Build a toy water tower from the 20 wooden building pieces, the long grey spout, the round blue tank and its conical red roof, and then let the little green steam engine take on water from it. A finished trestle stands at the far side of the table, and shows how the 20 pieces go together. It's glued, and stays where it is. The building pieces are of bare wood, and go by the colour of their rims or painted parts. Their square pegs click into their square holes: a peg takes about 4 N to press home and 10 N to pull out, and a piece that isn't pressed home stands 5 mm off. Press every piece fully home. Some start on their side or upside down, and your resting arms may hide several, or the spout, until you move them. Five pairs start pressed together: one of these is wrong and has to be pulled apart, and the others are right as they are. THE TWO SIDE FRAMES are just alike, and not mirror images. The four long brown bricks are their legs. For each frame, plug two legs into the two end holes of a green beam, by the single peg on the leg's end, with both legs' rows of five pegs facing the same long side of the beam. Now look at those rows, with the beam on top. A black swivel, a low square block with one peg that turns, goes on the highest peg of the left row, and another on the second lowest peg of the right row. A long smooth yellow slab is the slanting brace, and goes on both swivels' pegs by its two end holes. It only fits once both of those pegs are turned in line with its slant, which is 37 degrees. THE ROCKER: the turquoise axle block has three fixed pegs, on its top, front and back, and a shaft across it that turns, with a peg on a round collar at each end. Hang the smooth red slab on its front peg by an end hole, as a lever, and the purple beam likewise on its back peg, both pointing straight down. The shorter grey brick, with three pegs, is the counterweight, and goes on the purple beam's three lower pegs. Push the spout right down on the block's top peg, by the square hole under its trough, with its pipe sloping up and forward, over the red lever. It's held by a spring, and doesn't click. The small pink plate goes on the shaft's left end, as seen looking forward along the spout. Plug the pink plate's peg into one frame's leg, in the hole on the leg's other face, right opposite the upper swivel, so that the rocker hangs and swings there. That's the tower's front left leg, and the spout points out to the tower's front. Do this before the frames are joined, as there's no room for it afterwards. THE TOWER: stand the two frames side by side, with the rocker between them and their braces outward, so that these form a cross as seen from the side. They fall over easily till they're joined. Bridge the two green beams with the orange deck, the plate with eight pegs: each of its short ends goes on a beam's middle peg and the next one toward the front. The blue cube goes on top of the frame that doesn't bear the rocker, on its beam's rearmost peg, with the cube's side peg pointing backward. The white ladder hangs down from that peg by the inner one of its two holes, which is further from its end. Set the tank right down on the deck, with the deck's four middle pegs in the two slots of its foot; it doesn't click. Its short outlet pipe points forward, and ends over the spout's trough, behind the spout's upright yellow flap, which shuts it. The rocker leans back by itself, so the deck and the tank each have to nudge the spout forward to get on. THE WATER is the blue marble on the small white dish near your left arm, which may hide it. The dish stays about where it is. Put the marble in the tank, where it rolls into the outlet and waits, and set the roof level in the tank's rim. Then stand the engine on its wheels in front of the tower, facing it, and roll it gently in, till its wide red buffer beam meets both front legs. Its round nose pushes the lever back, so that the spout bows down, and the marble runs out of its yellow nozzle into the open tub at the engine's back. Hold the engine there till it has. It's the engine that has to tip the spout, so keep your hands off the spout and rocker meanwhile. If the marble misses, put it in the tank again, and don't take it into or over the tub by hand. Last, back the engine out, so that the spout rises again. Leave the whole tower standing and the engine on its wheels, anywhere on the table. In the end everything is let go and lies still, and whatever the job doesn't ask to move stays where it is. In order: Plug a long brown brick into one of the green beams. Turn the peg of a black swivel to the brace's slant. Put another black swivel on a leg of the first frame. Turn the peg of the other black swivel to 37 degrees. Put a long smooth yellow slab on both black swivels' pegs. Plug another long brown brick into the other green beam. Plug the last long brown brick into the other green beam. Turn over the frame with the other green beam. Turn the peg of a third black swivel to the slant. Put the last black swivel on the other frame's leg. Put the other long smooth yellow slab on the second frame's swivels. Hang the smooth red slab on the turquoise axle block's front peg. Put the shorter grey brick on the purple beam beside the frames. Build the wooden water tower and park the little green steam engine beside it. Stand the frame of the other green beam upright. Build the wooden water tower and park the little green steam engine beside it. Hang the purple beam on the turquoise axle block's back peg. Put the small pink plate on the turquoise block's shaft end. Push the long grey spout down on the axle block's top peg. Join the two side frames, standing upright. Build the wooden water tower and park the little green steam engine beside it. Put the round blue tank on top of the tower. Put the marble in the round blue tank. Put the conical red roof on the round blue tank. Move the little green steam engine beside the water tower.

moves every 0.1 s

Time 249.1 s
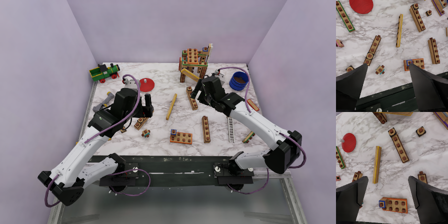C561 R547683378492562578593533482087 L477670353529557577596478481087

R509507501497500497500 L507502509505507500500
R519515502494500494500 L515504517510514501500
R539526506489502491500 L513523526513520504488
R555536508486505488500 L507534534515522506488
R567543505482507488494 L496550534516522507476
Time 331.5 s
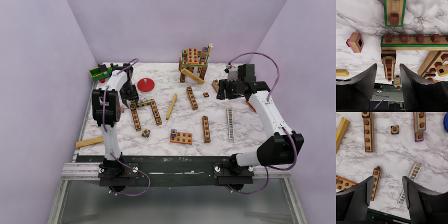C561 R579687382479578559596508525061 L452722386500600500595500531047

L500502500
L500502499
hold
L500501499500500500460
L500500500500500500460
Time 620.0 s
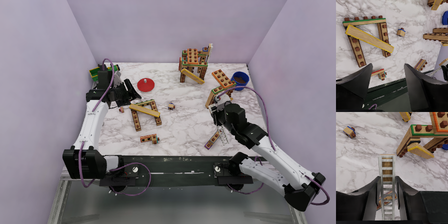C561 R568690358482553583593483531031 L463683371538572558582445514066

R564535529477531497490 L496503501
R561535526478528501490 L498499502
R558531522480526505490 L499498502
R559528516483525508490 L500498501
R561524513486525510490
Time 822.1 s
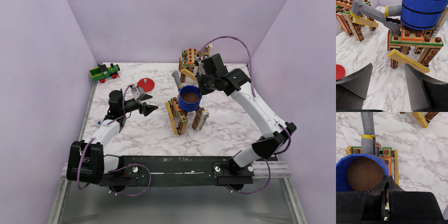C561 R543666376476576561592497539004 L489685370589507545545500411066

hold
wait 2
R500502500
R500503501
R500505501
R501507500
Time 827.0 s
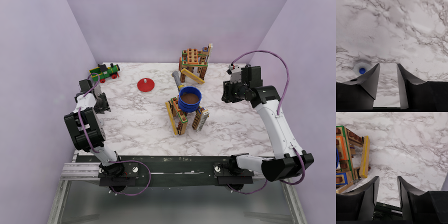C561 R578673371483575564596499528040 L413723375499593538592486535035

R499497501 L459506452472482505500
R499498500 L471502461479487503500
L479500468484490503500
L487499477489493502500
L492498484492496501500
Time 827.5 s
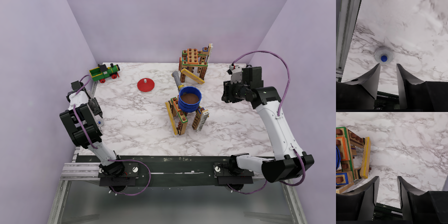C561 R578673371481574565596499528040 L404724366493598519587497549033

L496498489494497501500
L497497492495498501500
L497497492496498501500
L497497493496498501500
L497498494497499500500
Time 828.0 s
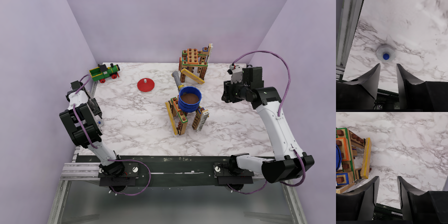C561 R577673371481573566596500528040 L403724364492598516586499550033

L498499495
L499500497
hold
hold
hold
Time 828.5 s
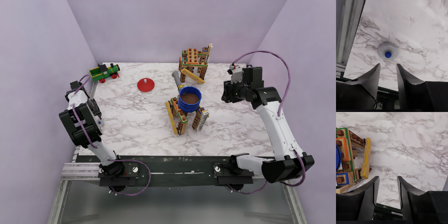C561 R577673371481573566596500528040 L403724363492599514586500551033

hold
L498505503502500501500
L497511505
L497515505
L498519502
L499520499
L501521496
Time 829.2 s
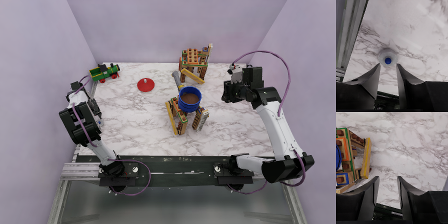C561 R577673371481573566596500528040 L402727365491598516586500551033

L502519494
L503518494499500499500
L502514494
L502511495
L503509494
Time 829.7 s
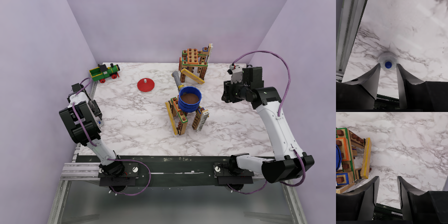C561 R577673371481573566596500528040 L402730365491598516586500552033

L503508494
L503509494
L503508494
L503507494
L502504497
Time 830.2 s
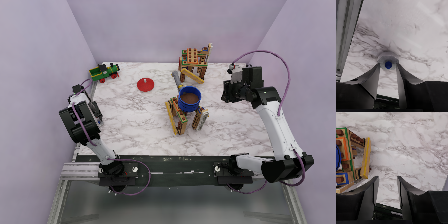C561 R577673371481573566596500528040 L402732363491599515586500552033

hold
hold
L500499501500500500476
L500499500500500500476
L500499500499500500484
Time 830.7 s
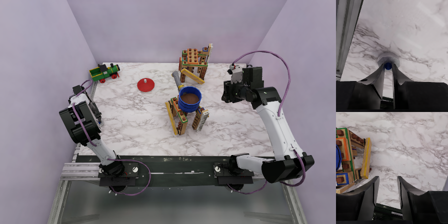C561 R577673371481573566596500528040 L402732363491598515586500552014

L500499500499500500495
L500499500500500500495
L501499500500500500495
L501499500500500500504
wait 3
L501493498499500499500
L502487497
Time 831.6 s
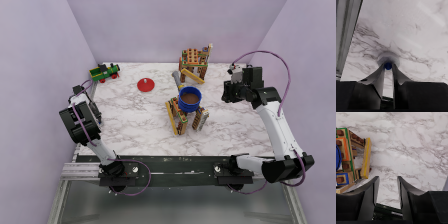C561 R577673371481573566596500528040 L403732363492599514585500552014

L503481498
L501475503
L503471508502501502500
L506469510503501503500
L517464514504504503500
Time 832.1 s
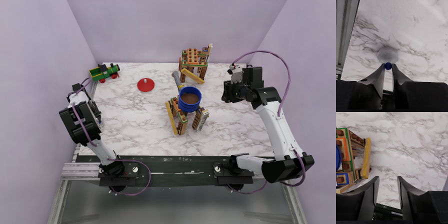C561 R577673371481573566596500528040 L404728362493599511586500551014

L527459518505506503500
L541448524507510504500
L551440527509512505500
L559434522511513504500
L563432516511514504500
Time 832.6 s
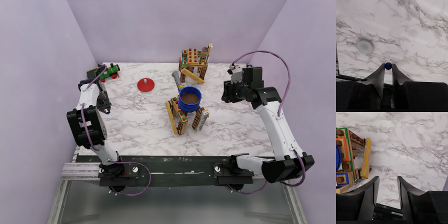C561 R577673371481573566596500528040 L422712371493598519594500534014

L563433505511513503500
L563435498510513502500
L563436489510513501500
L562437483510513500500
L559437474510513499500
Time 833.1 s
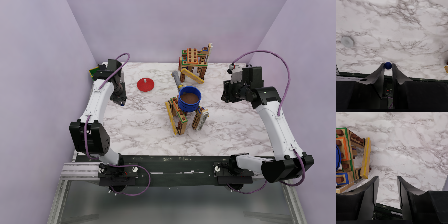C561 R577673371481573566596500528040 L448690370497595532599499510014

L556437467511513498500
L552438458511514497500
L549439453512515496500
L550438452513520493500
L552438453514525490500
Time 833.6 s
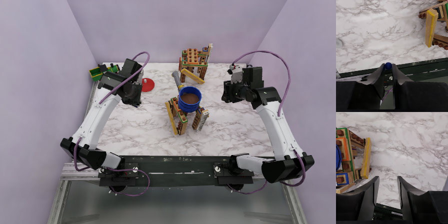C561 R577673371481573566596500528040 L471668355513589544598495482014

L562441465516532488500
L572445475516539486500
L580458496516541487500
L586470515515542488500
L589485534515540490500
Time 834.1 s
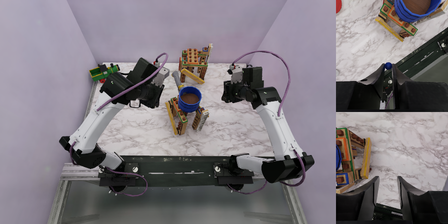C561 R577673371481573566596500528040 L496654349543579543579490440014

L591491542516539490500
L587493542518537488500
L583491538519535487500
L574489531519531486500
L566487526517527487500
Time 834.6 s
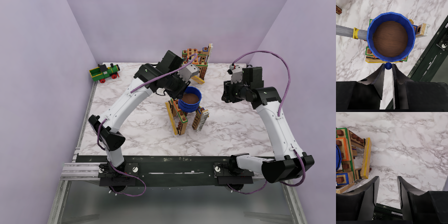C561 R577673371481573566596500528040 L522661363561573530550494414014

L553487519514521488500
L543486515512517489500
L530485508509512491500
L522482504508509491500
L517480501507506492500
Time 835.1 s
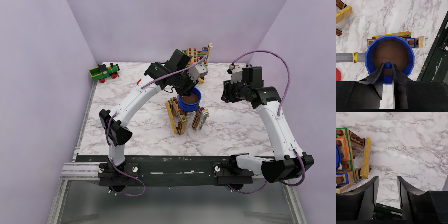C561 R577673371481573566596500528040 L531663368567569526538498408014

L515481500506505492500
L514482500505504493500
L513482500505504493500
L511484500504504494500
L508489500503503495500
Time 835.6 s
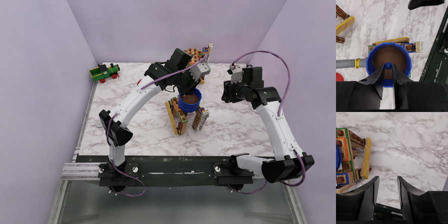C561 R577673371481573566596500528040 L534659368572564526535500406014

L504496500
hold
L499502500
L498503499
L498504499
L498504499
L498504499
L498504499
L498504499
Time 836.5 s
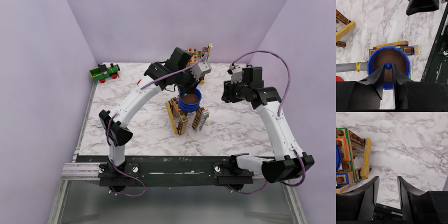C561 R577673371481573566596500528040 L536657368574562526533500406014

L498504499
L498503499
L498501499
hold
L498499500
L498499500
L499499500
hold
L502504502501499499500
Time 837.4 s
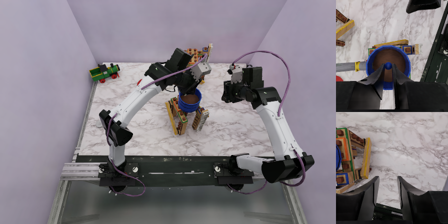C561 R577673371481573566596500528040 L536659368573563526533500406014

L506510505502499498500
L507516505502499498500
L508513505504499497500
L508507505505499496500
L507502504505499495500
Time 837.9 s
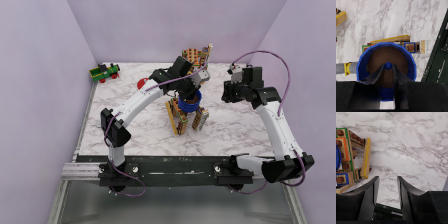C561 R577673371481573566596500528040 L536670368571567523533498406014

L506498504505499495500
L505498504504499496500
L504494503504499496500
L504491503504499496500
L504489503504499496500
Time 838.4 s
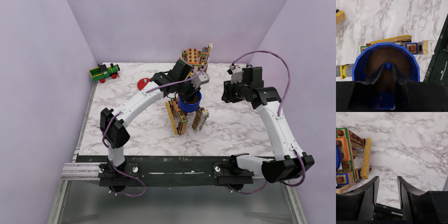C561 R577673371481573566596500528040 L537674368571566524533498406014

L503487502504499496500
L503487502504499497500
L502488502503499497500
L502490501503499497500
L501492502
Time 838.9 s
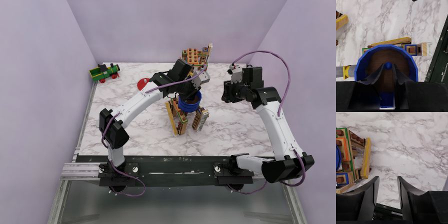C561 R577673371481573566596500528040 L537671368573564526533500406014

L501495502
hold
L501503500
L500504500
L500504500
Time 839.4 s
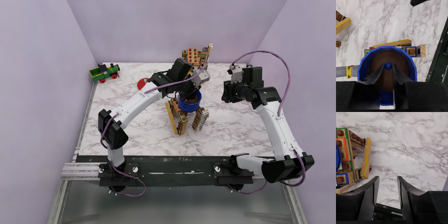C561 R577673371481573566596500528040 L537670369574562527534501406014

L500504500
L500504500
L500504500
L500503500
L500503500
L500502500
L500502500
L500502500
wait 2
L500501500499500501514
L500501500499500501513
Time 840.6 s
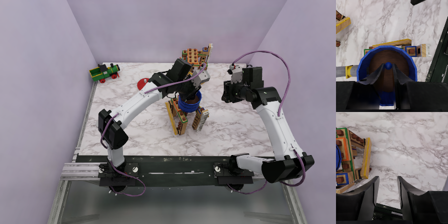C561 R577673371481573566596500528040 L537670369573562527534500406021

L500501500499500501510
hold
hold
hold
hold
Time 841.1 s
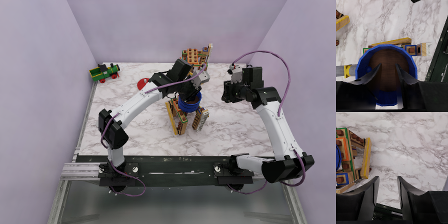C561 R577673371481573566596500528040 L537671368573564526534500406027

L501497501
L501496501
L501496501
L501498501
hold
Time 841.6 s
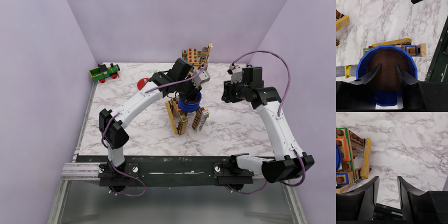C561 R577673371481573566596500528040 L537670368573563526534500406027

hold
hold
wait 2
R483488494508484511500 L495493497499500502500
R465476487517469522500 L491485494497500504500
R462469470528459527500 L485470501499497502500
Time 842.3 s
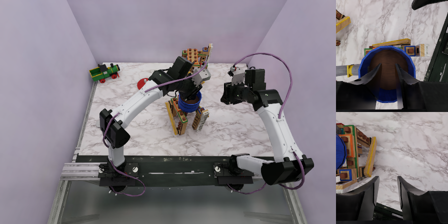C561 R575673369468569565592508538040 L537666368573563526534500406027

R463459458538456529500 L480462508501493500500
R468461453541459523500 L461469522501485499500
R472465454540463518500 L443477535501478499500
R476476466532470511500 L425487545501471499505
R481484474525476507500 L415483544504468498505
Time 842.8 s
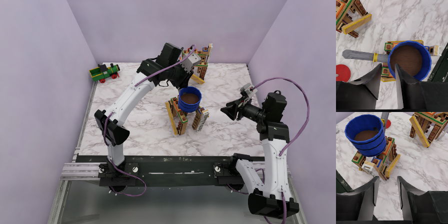C561 R569665352433530568572506569040 L523657380567562542553501415029

R485489486516483504500 L415484543506467496507
R489491491511488502500 L421485548509466494500
R491491495508491501500 L435502558510468494505
R494493497506494501500 L445519565509469495500
R495494498505495500500 L457534568508472495505
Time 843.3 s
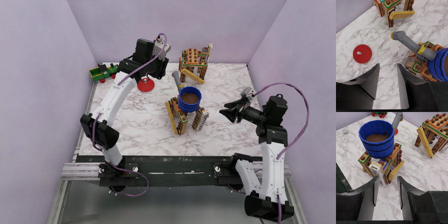C561 R567664350426523563565501576040 L496659399546557568581503442036

R496495498504496500500 L464540570508474495500
R497496498503497500500 L469548571508476495505
R498497498502498500500 L471557570507477496500
R499499499 L469563563507478496505
L467563558508478496500
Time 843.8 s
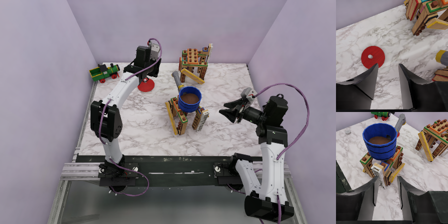C561 R566663350424521561562498578040 L486682422528554579594502466043

L463563548508478496505
L461562542507479496500
L462557530506481497500
L464551523505483498500
L470540514504487499500
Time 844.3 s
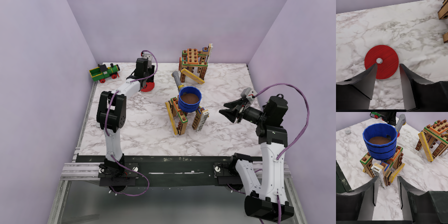C561 R566663350424521561562498578040 L475708433512553584599500486046

L475532509503490499500
L481519505503493499500
L485510502503494500500
L488505500502496500500
L490505499502496501500
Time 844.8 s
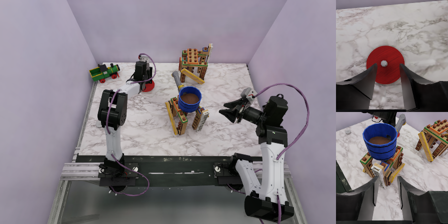C561 R566663350424521561562498578040 L472713435508551586600499491046

L490507498501497501500
L490507497500497501500
L492506497
L493501499
L496499500
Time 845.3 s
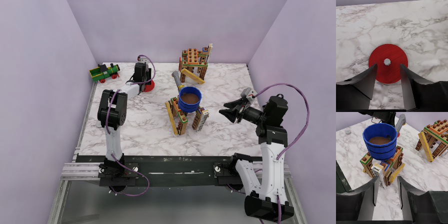C561 R566663350424521561562498578040 L470715435506551586600500493046

L499498500
L500498500
L501498500
L501498500
L501498500
L501498500
L501498500
L501498500
L501498500
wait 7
L501508505501500499500
L502517510
L501524512
L500531512500500500500
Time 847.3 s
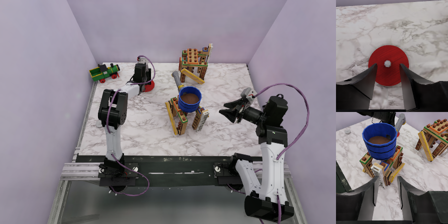C561 R566663350424521561563498578040 L470718436505551586600500494046

L499526509
L499515508
L499505507
L499502507
L499504506
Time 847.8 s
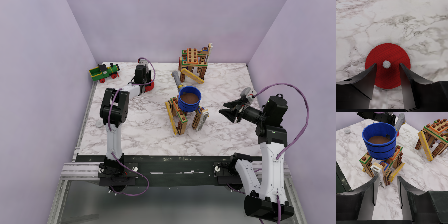C561 R566663350424521561563498578040 L470722437505551586600500494046

L498505506
L498505505
L499504504
L500500503
L501496503
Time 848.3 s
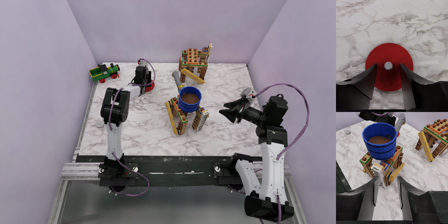C561 R566663350424521561563498578040 L469724437504551586600500495046

L502495503
L501496501
hold
hold
L501500499499501500460
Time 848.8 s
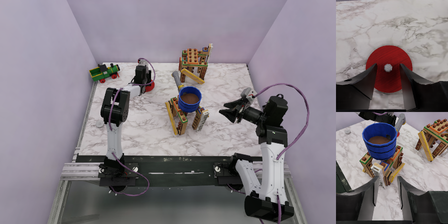C561 R566663350424521561563498578040 L469723438505550586600500495041

L501500499499501500460
L501500499499501500466
L500500499499500500486
L500500499499500500486
L500500499499500500486
hold
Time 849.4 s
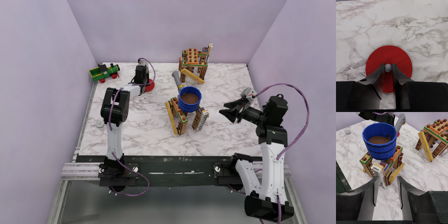C561 R566663350424521561563498578040 L469723438505551586600500495016

hold
hold
hold
L500494496498501501490
L500487493495501501490
L508466490495504501490
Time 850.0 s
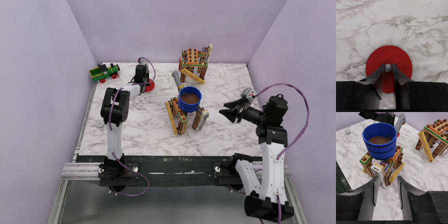C561 R566663350424521561563498578040 L469722438505553585600500494016

L515445488496506501490
L524422482499509500490
L531401480503511500490
L536393472505513500490
L537396465505513500490
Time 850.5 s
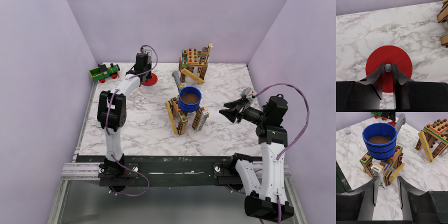C561 R566663350424521561563498578040 L477698433513555582599499485016

L531407455502513500490
L525417450500512501490
L520423444500513501490
L519425439500513501490
L520427434501514501490
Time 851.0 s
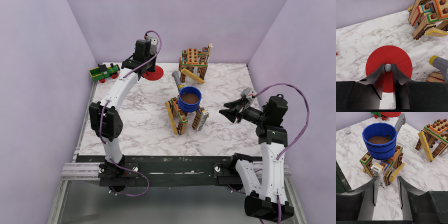C561 R566663350424521561563498578040 L486668417525554580596499471016

L522427431502514500490
L529432430504516500490
L534437429505517499490
L547451434506519499490
L558463439505520498490
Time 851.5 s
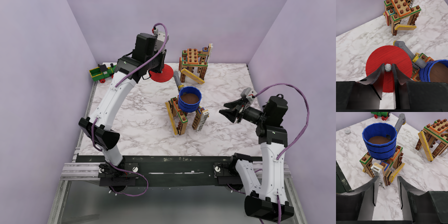C561 R566663350424521561563498578040 L500644394543550576587499451016

L568480446504521498490
L572491452503520499490
L568498458503518498490
L564500464504516498490
L552507474503511498490
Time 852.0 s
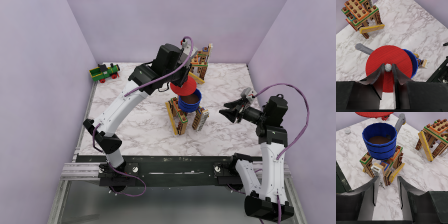C561 R566663350424521561563498578040 L526642373563549561570499429016

L543512482503508498490
L526522492501504500490
L512532499500501502490
L505524503
L502508502502498499490
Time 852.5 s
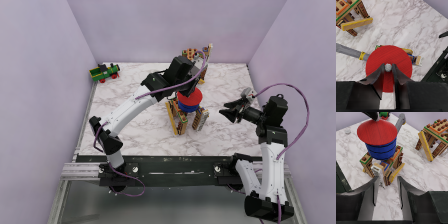C561 R566663350424521561563498578040 L534653368564554554565499424016

L502489502505498495490
L500489501505498496490
L500489501505498496490
L500490501504498496490
L500490500504499497490
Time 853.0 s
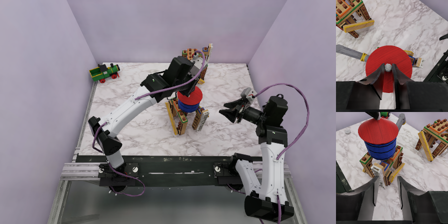C561 R566663350424521561563498578040 L533652369564552556566500425016

L501492500503499497490
L502496499
hold
L501503500
L500503500
